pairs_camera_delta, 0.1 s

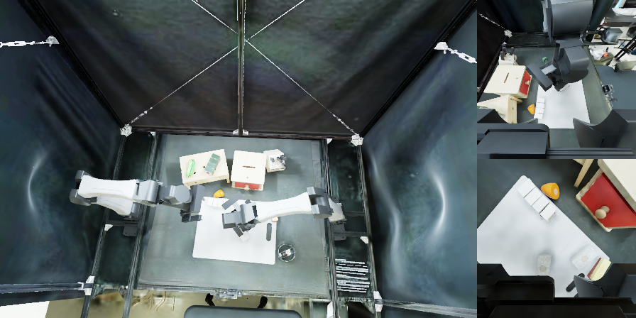R 43 287 1256, -9 17 98, 79 -58 18, 74. L -147 196 1131, 73 32 60, -9 92 -38, 74. Camera 1353, 0 -38 -92

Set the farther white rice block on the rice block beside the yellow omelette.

R: position x=-18 y=+26 z=-15 rotation rx=-3.0 ry=+1.9 rz=+8.5 | L: position x=+0 y=+0 z=+0
